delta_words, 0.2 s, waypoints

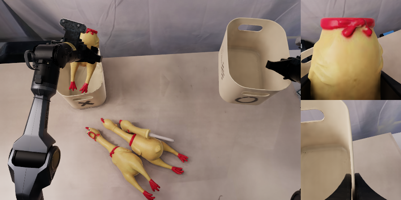R 399 569 402, 3 66 75, 99 10 -13, 3. L -221 635 506, 14 72 68, 95 10 -30, 71. Camera 905, 0 90 44, 100 0 0

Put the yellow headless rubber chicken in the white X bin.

R right 0 ccw 1 close 3 L left 32 up 20 away 20 tipaway 6 ccw 11 tipright 6 close 41
